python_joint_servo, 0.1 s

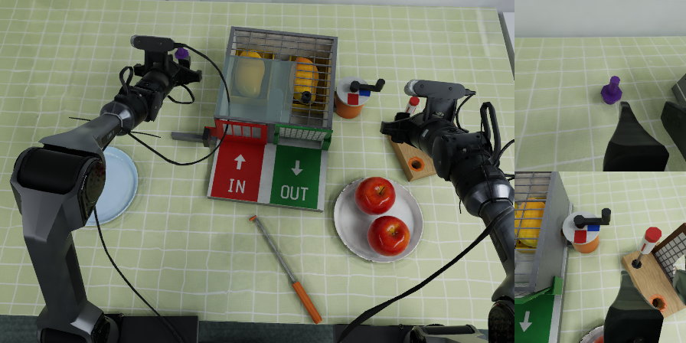R joints 3 83 -53 -3 22 12, 388 -276 161, 65 -2 -76, -6 -100 -3, 46. L joints -12 121 -78 5 -10 -10, 575 200 83, 84 -14 -52, -13 -99 6, 35. Camera -6 0 850, 38 2 -92, 4 -100 0
right.servo_j([0.059, 1.442, -0.917, -0.056, 0.382, 0.212])
right.gripper.move(0.046)
left.servo_j([-0.205, 2.118, -1.359, 0.089, -0.174, -0.174])
left.gripper.move(0.035)

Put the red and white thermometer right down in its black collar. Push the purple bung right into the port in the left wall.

right.servo_j([0.031, 1.447, -0.931, -0.028, 0.361, 0.161])
left.servo_j([-0.186, 2.147, -1.380, 0.068, -0.220, -0.133])
left.gripper.move(0.036)
